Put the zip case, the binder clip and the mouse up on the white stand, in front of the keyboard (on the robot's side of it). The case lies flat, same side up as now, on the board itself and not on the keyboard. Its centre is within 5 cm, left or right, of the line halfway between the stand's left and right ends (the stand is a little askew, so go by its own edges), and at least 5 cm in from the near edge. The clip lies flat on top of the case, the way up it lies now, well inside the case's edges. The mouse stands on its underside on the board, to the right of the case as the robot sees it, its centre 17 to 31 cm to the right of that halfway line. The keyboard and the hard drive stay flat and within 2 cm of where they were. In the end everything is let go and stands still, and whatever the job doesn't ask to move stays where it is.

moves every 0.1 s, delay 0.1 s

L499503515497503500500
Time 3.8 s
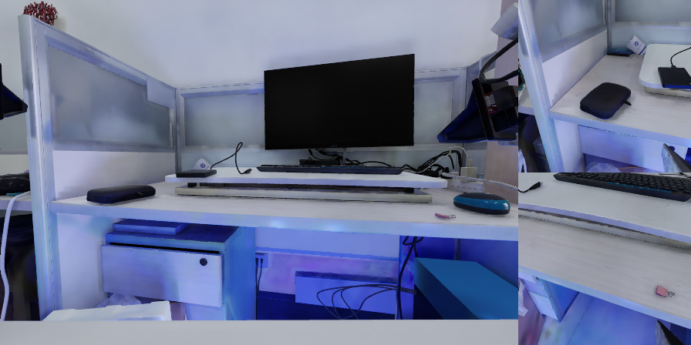C505 R565497324481529594598504518088 L416486327491506599600500509088

L498505530494506500500
L499499536495508500500
L500491538499508501500
L499493539498508502500
L499496538497508502500
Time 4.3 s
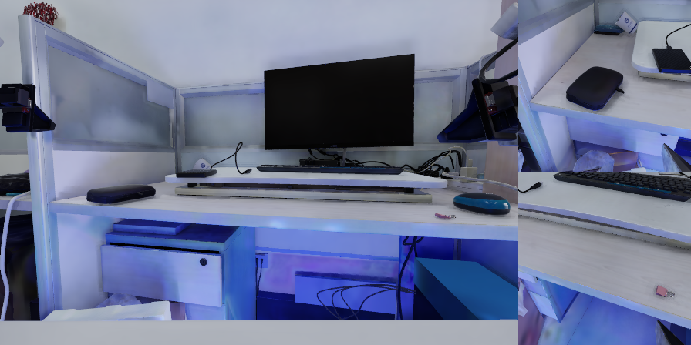C505 R565497324481529594598504518088 L415491340499521598600499501088

L499497538496508502500
L499500538495509502500
L498502537494508502500
L499503536494508502495
L499506536493508502495
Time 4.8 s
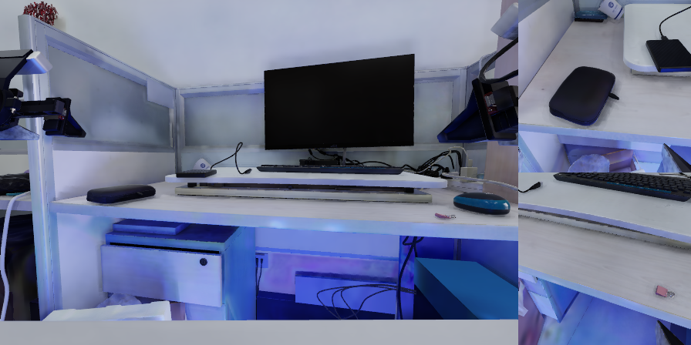C505 R565497324481529594598504518088 L414492358510531595599500489087

L499508535493508502500
L498509535493508502492
L498510535492509502492
L499510533492508502495
L499512533492508502487
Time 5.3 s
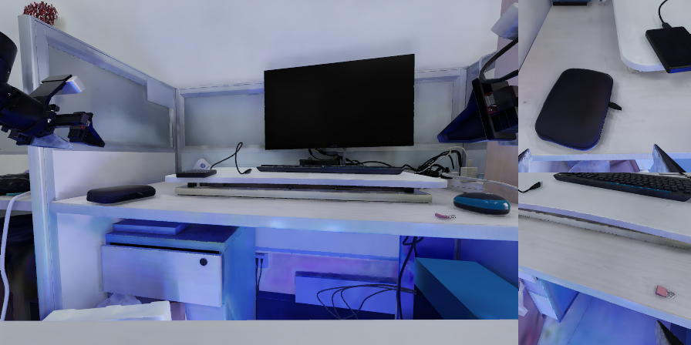C505 R565497324481529594598504518088 L412496376520542589598500478076

L499513534492508502488
L500513533492509502493
L500513532492509503485
L501513532492509503486
L501513529493508502492
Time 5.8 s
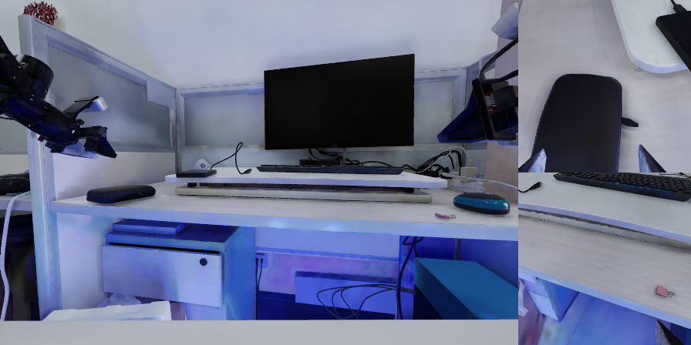C505 R565497324481529594598504518088 L410502393528553580594500467055

L501509517495506501500
L501507514496505501485
L501505515497505501485
L502505515497505501491
L502505511497504501500
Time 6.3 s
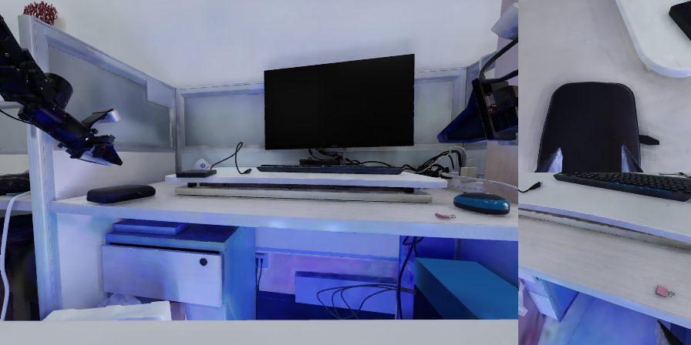C505 R565497324481529594598504518088 L409506403531560574592500461037

L502503508497503501500
L502502507498503500500
L501502506498503500500
L501502506498503500500
L502501506498503500500
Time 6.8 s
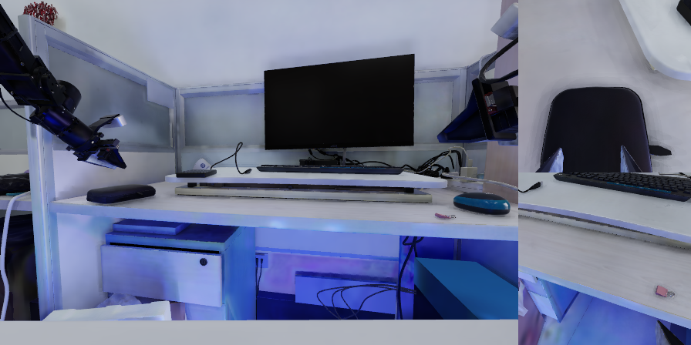C505 R565497324481529594598504518088 L409508407533563570591500458036

L502501505
L502500502
L502499500
L502498500
L502498500
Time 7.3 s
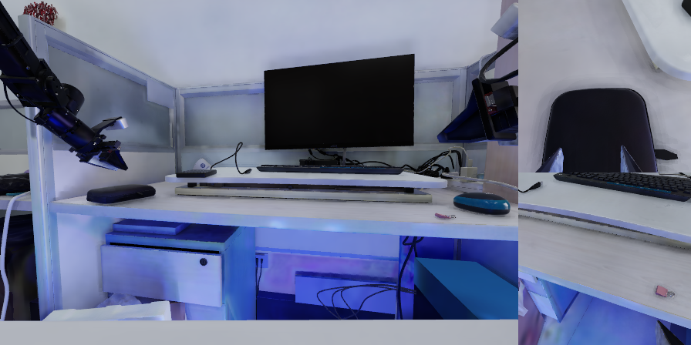C505 R565497324481529594598504518088 L409509409533564569590500457036

L502497500
L502498500
hold
hold
hold
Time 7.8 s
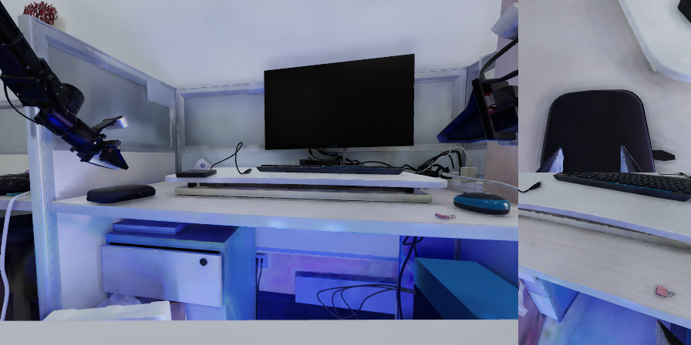C505 R565497324481529594598504518088 L409509409535564569590499456036

L506504513498500501500
L512508526497500502500
L514511526496500503500
L512515524494499503500
L511515527494498503500
L506514521495498502500
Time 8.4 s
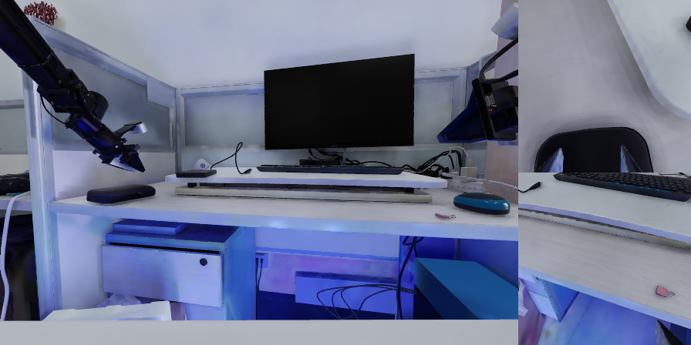C505 R565497324481529594598504518088 L415512421534567566588501453036

L506518515496498501500
L506521516
L502522510
L499521502
L493510495498496502500
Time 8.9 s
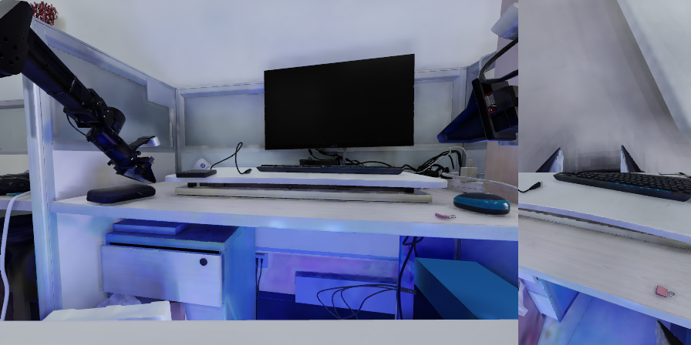C505 R565497324481529594598504518088 L419521427533570563588500453036

L488503490496494503500
L485500485492492504500
L482500482489490505500
L482501481488489505500
L482501481488489505500
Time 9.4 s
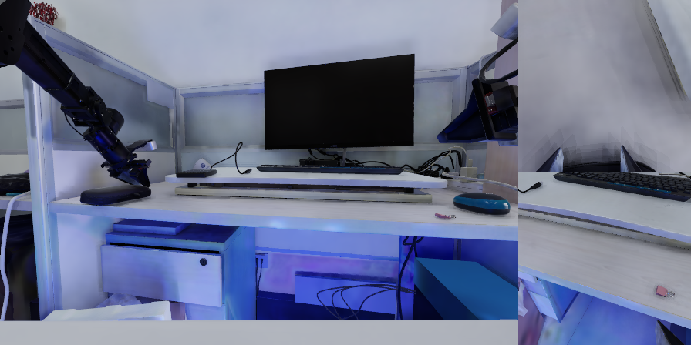C505 R565497324481529594598504518088 L416523423526577558592500460036

L483501481491490503500
L484501482494490502500
L489494490497493501500
L494486500499495502500
L497475502501492497500
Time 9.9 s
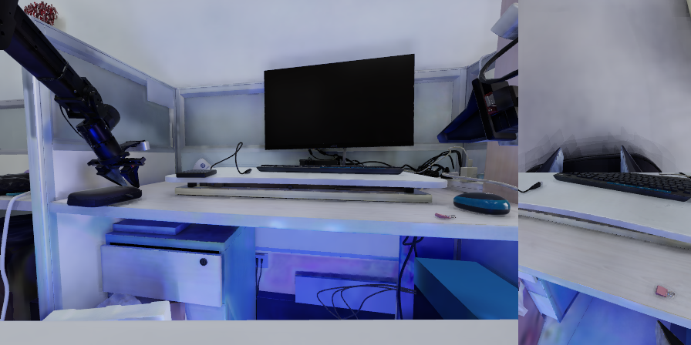C505 R565497324481529594598504518088 L411522417517583553595499470036

L497469501503488492500
L496474492504485487500
L496475488506483485500
L491484481507482484500
L489490474508482484500
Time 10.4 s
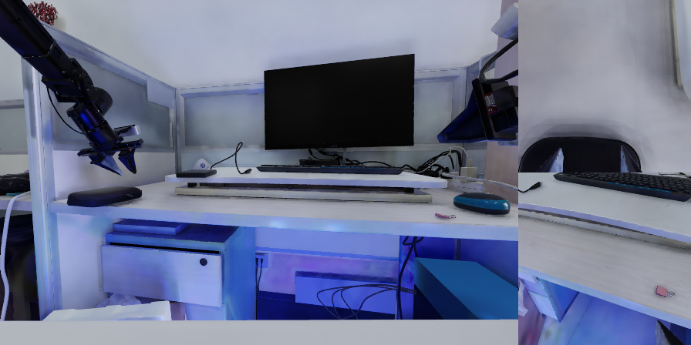C505 R565497324481529594598504518088 L411512413519579559598485488036

L487494469508484484500
L487493470508485485500
L490492479506489489500
L491493478506490489500
L490496471506489487500
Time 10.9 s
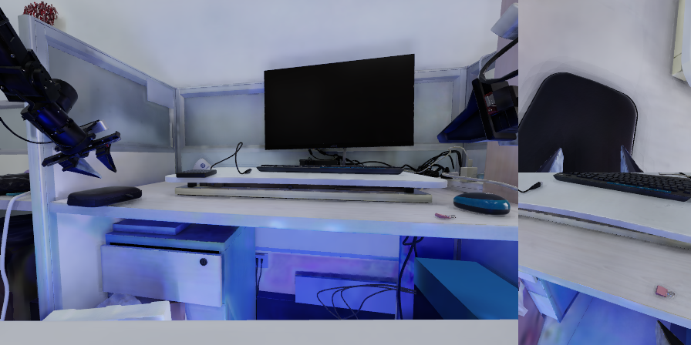C505 R565497324481529594598504518088 L407512398521570569593464507036

L490497475505491489500
L489494476506490488506
L490494472507488485506
L490495470506487481509
L488496473506487481506
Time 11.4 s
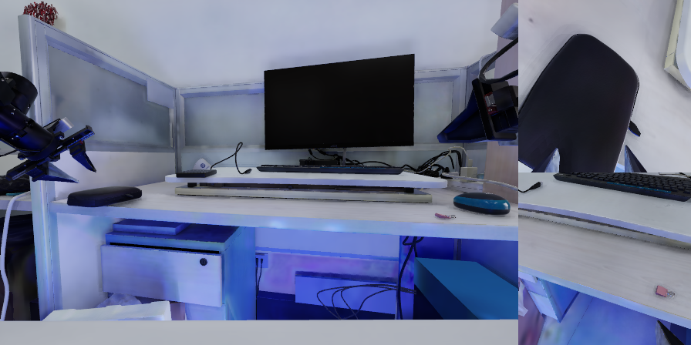C505 R565497324481529594598504518088 L403512384524560576581445519042

L492498480507488480508
L494501485507489480505
L496505491506489480508
L496508495506490480506
L497513498505490479509
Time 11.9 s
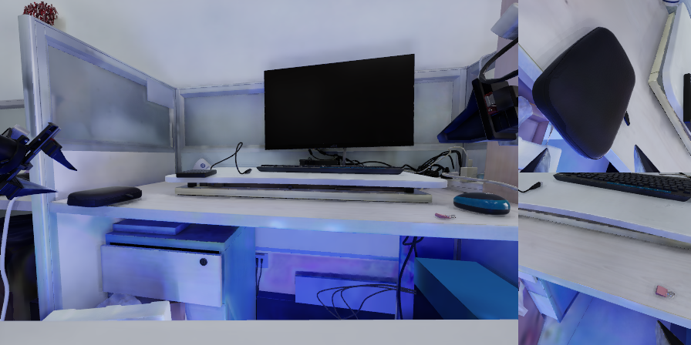C505 R565497324481529594598504518088 L400513375526547585556421526054

L497513500505491480506
L498507502504494486500
L498505502504495489505
L498505501503496491505
L498508500502496491500
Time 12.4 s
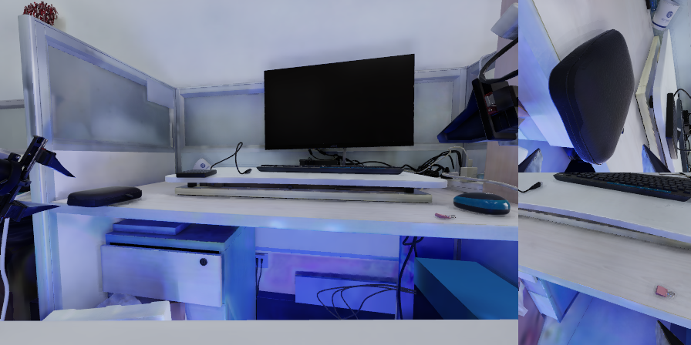C505 R565497324481529594598504518088 L400519375527536589533409527064

L498506500502496492500
L499506500502496492500
L499504499502497495500
L499503499503497490500
L499504500504495484500
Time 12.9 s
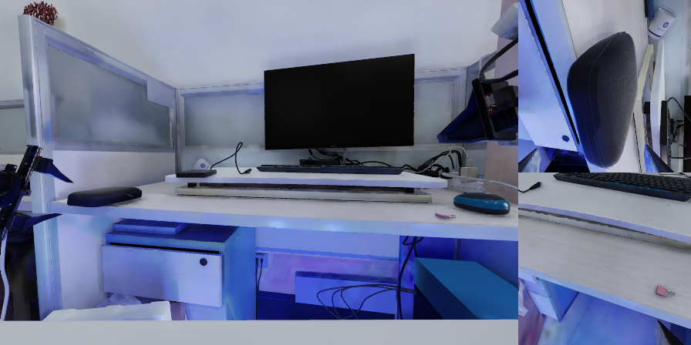C505 R565497324481529594598504518088 L400522375527531591520406526066

L498503499502496487500
L498498500502498494500
L498497500
L499499500
L499500499
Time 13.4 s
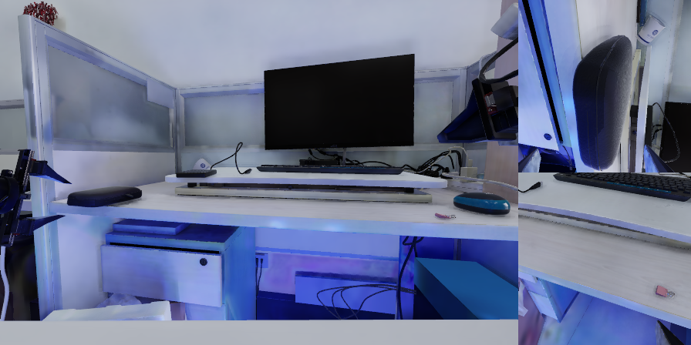C505 R565497324481529594598504518088 L400523376528525593508403524066

L498500499
hold
hold
hold
hold
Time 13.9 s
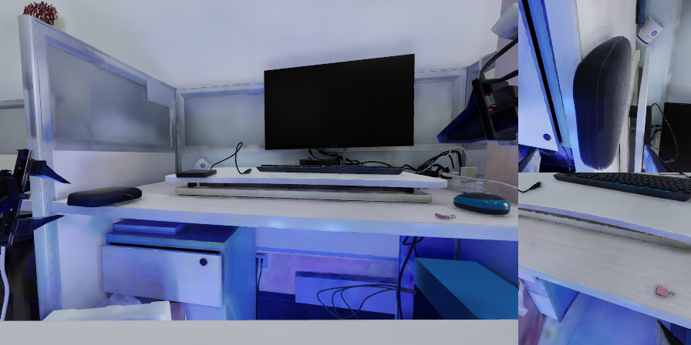C505 R565497324481529594598504518088 L400522375528524593508403523066

L502503508502499499500
L506506515505498499500
L508504521505499499500
L508499524503500500500
L506497526
L506501525
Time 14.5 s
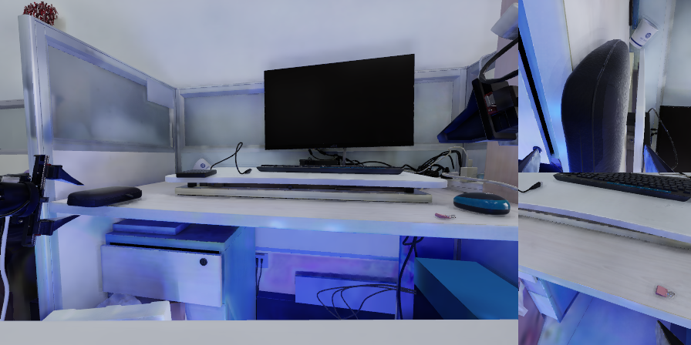C505 R565497324481529594598504518088 L402524384527519594507402518066

L504503514498499499460
L502503505499499499460
L500502500499500499462
L500501500500500500481
L500501500499500500485
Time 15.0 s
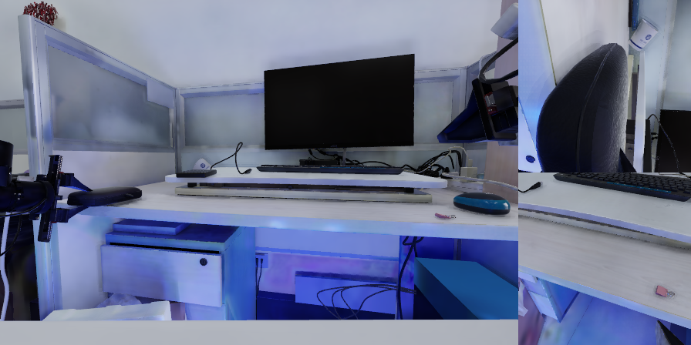C505 R565497324481529594598504518088 L404524388526519594506402518031

L500501500499500500485
L500502500499500500485
L500493501
L500485501
L502470506
L504460511
L509451511502502501490
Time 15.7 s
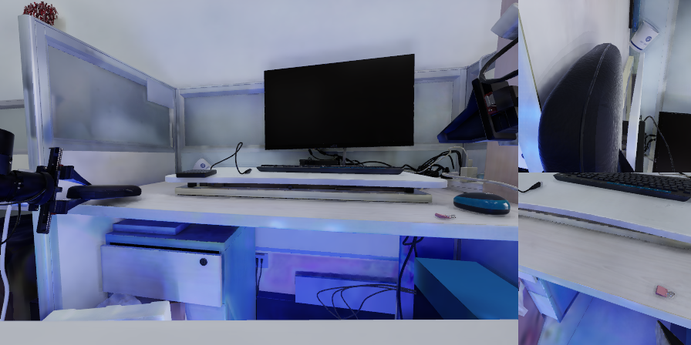C505 R565497324481529594598504518088 L403519389526522594505402521029

L515452508502504500490
L520454503501505500490
L524453501501506500490
L517468500502505501490
L507484501502503501490
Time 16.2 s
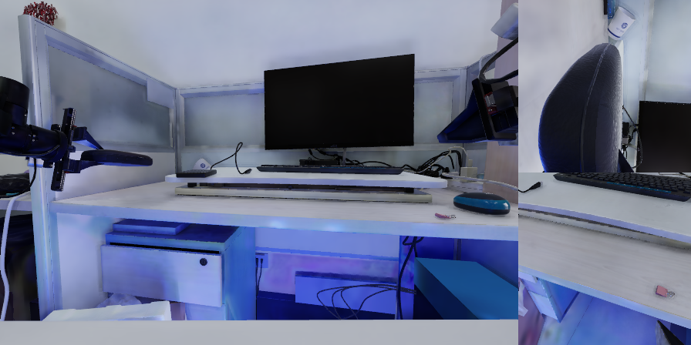C505 R565497324481529594598504518088 L411499392531522593507402521029

L502496500
L501494501
L501493502503501501490
L501493502503501501490
L501493501503501501490
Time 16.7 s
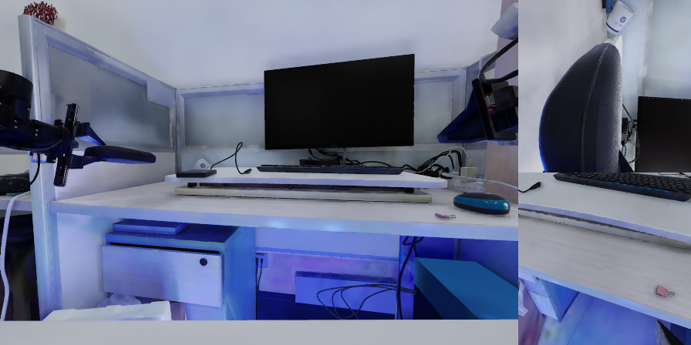C505 R565497324481529594598504518088 L412498391532523592507403522029

L501494501
L501496501
L500497501
L500498500
hold
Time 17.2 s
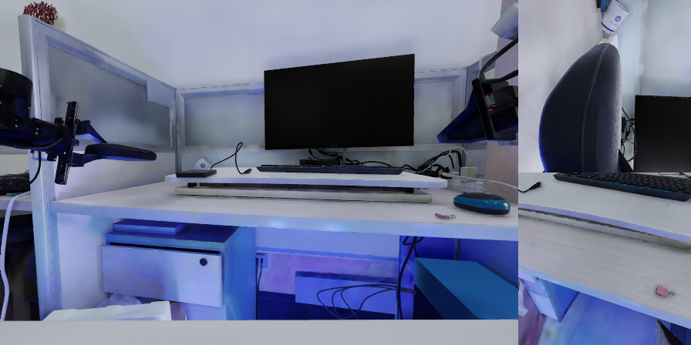C505 R565497324481529594598504518088 L412497392533521592507402519029

hold
hold
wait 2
L515500497
L530501495
L539500495
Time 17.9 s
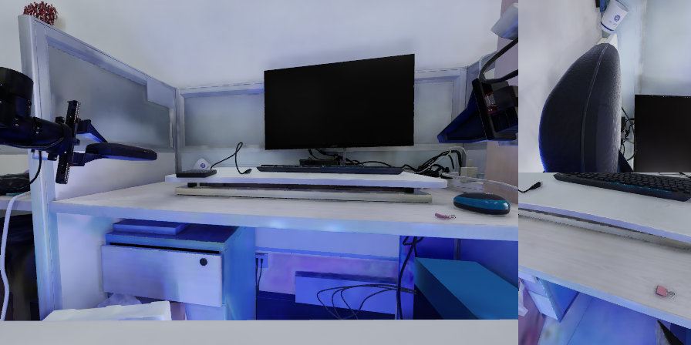C505 R565497324481529594598504518088 L415496391533521592508402519029

L523500497
L521500497499498500490
L526501496498497500490
L538501494
L523502496
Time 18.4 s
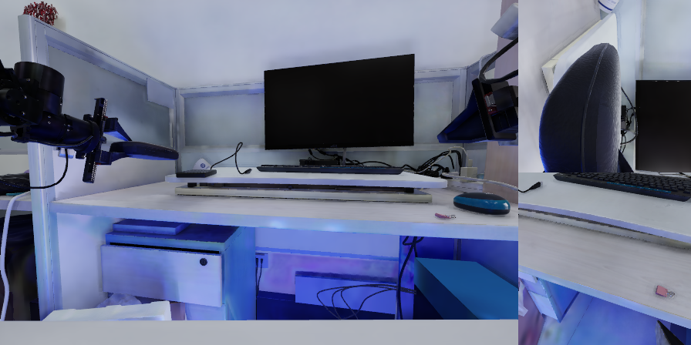C505 R565497324481529594598504518088 L431496389534521592509402519028

L520502497
L525502497498497500490
L538502494
L523502496
L520503497498498500490
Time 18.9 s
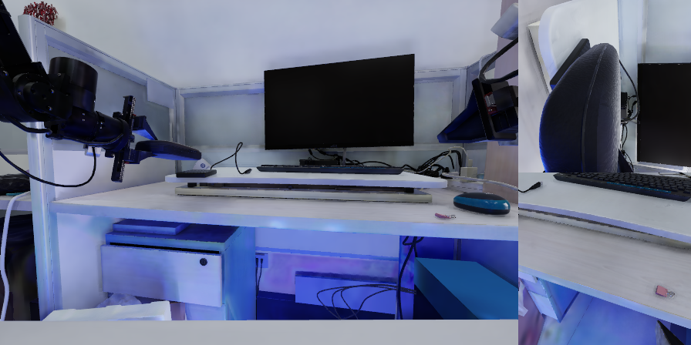C505 R565497324481529594598504518088 L445496386535522591510403520028

L525503496498497500490
L537503494
L523502496
L520502497498498500490
L525503497498497500490
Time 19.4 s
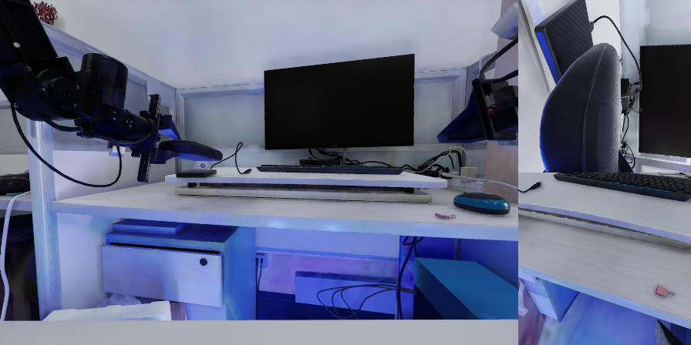C505 R565497324481529594598504518088 L458496384534524591511403521028

L537502495
L524504497
L520506498497497500490
L525505498497497501490
L536505495497498501490
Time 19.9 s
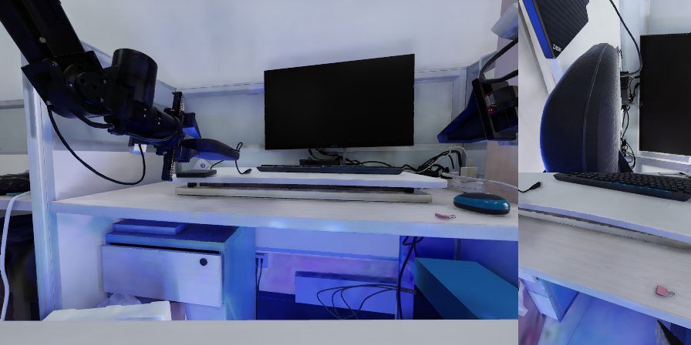C505 R565497324481529594598504518088 L471495382533524591511403522028

L523506496
L520507500497497500490
L526506503498497500490
L534506502
L535507506497499501490
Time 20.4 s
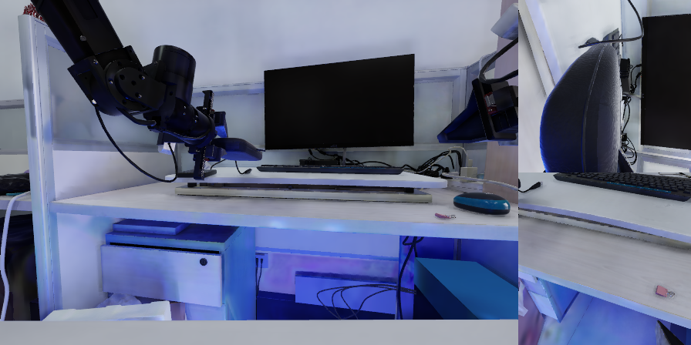C505 R565497324481529594598504518088 L486495381534525591511403523028

L531507513497497501490
L528508514497497501490
L527509517496498502490
L526509521496498502490
L526509524497498501490
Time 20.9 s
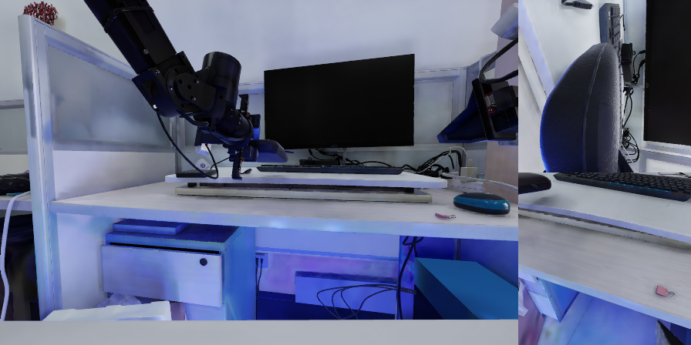C505 R565497324481529594598504518088 L502496388534527590512404524028

L526512524497498501490
L526513524497499502490
L523511523497499502490
L520517519497498502490
L517524516497498501490
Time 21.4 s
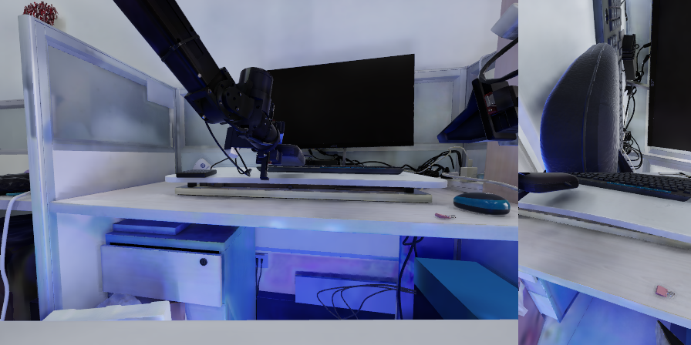C505 R565497324481529594598504518088 L515498400534529590513404526028

L509524508498498501490
L502519503
L499508502499498500531
L499505501499498500531
L498507500499499501521
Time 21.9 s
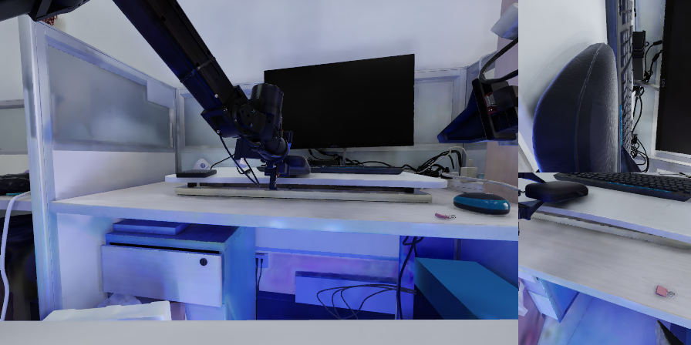C505 R565497324481529594598504518088 L519504403533530590513405527045

L498507500
L498507500
L498507500
L498506500
L497506495
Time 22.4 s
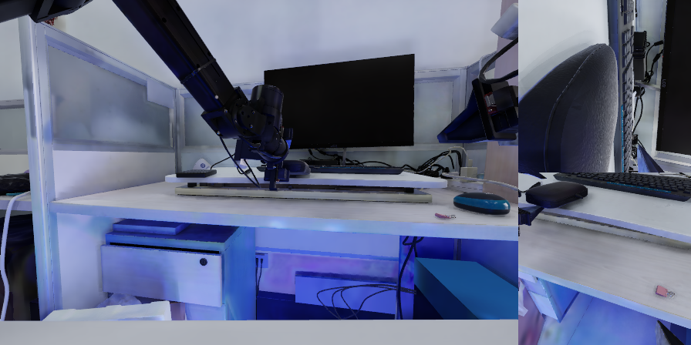C505 R565497324481529594598504518088 L519505403533530590513405527057

L495508491
L495504487500499500523
L496502485499500500523
L493504475498500501514
L489501467
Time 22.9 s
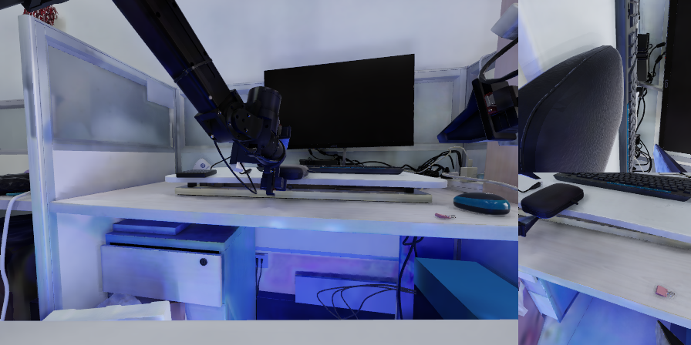C505 R565497324481529594598504518088 L516508398532531590514405528079

L493489474
L497480486502500497500
L498478493
L499481499
L502486503
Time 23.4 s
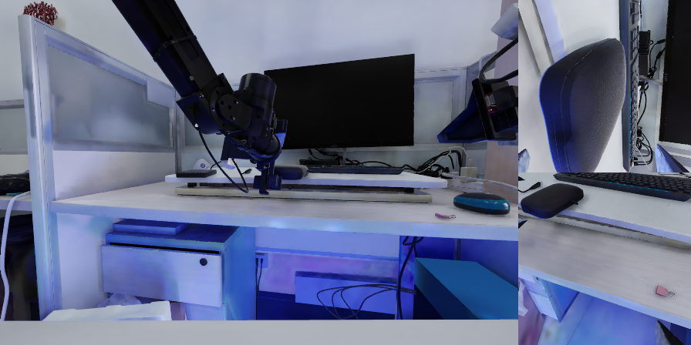C505 R565497324481529594598504518088 L513504389532531590514405528080

L504495509
L505499514
L506504518
L507506518
L505504513
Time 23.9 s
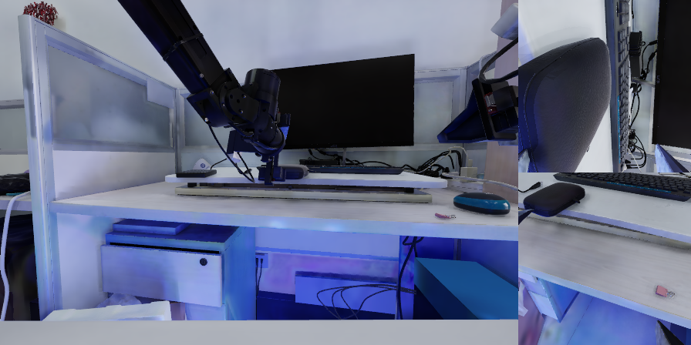C505 R565497324481529594598504518088 L516501395532530590513405528080

L504502510
L505502509
L504502509
L503502508
L502502506
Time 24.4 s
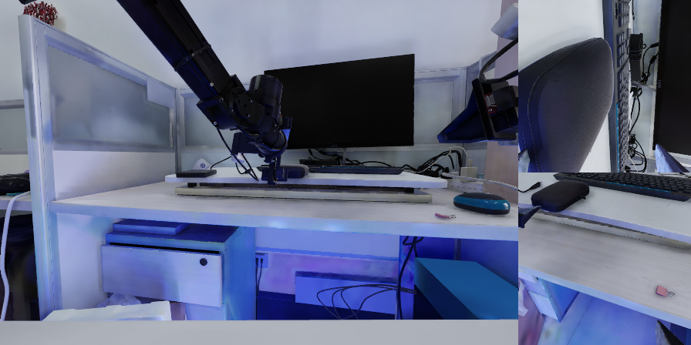C505 R565497324481529594598504518088 L517502400532531590512405528080

L503502506
L503501507
L503501507
L502501504
L502502501
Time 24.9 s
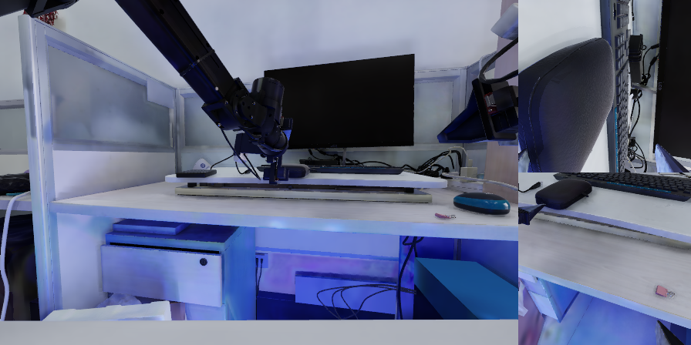C505 R565497324481529594598504518088 L518502403532531590513405528080

L501501500
hold
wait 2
R511504510494502499500 L500497498
R522507520488503497500 L499494496
R520502519491502497500 L499493496
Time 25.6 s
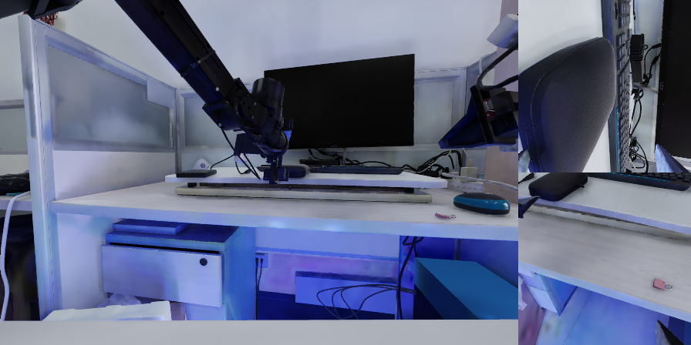C505 R568500326484537592599505516088 L518502403532532589513405529080

R518498521493501496500 L499481493
R522502524490501496500 L498471489
R520502520491502497500 L498472490
R518501518492501497500 L491473487
R518503519491501497500 L483477482
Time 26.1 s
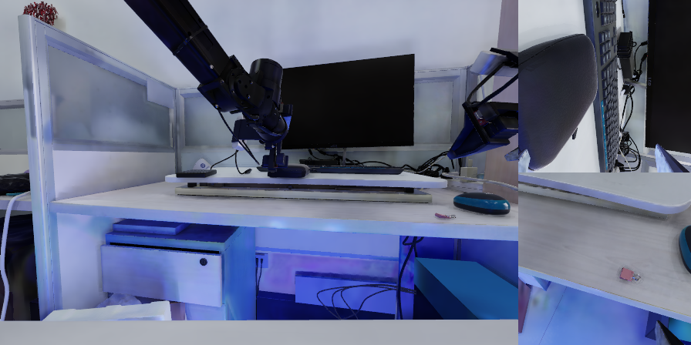C505 R578502335490553584599503510088 L518494400533531589513405528080

R521506520489502497500 L480472479
R522507520488503497500 L473477482
R524508520488503498500 L467488483501501500500
R524508519488503498500 L464496485
R524509519489502498500 L464494486501502499500
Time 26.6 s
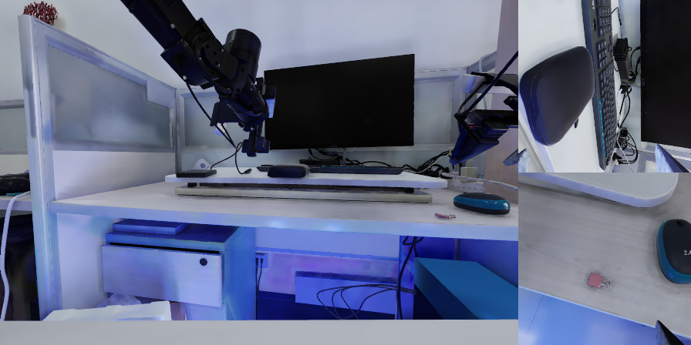C505 R588505345494567574600502506088 L506487391533533589515406530080

R525509520490502498500 L466491485502503499500
R525509520490502498500 L468491484502504499500
R525508520490502499500 L467493484502503499500
R526509520490502499500 L467493484502503499500
R526510520491502499500 L467493484501503499500
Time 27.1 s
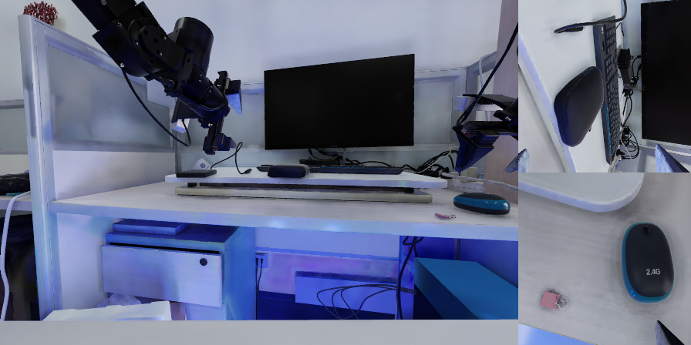C505 R600509356498578562600501502088 L489486384536533588515405529080

R526510520491502499500 L467493484501503499500
R526509521491502499500 L466495483501503499500
R526509520491502500500 L467496484502504499500
R515506510493501500500 L467496484502504499500
R505503501496500500500 L468495484501504500500
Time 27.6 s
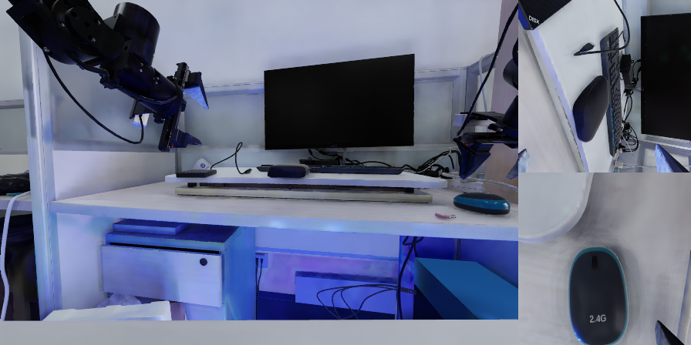C505 R612513367500585553600500499088 L471484376539532586515405528080

R500501497 L471495484501503500500
L481498489
L485501490
L485501490500503500500
L485499491
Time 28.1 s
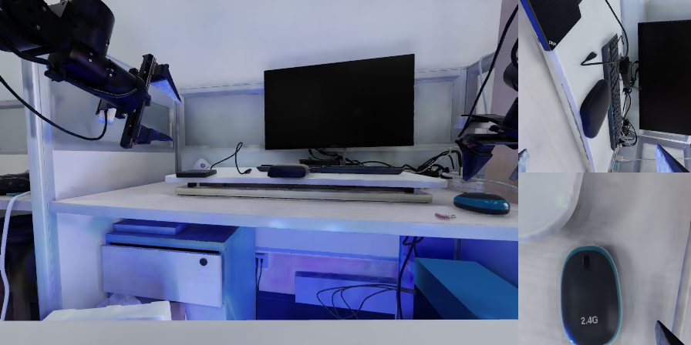C505 R613513367500586551600500499088 L460483371542531586516405527080

L488500493
L491500494
L493501494
L494500495
L494501495500502500500
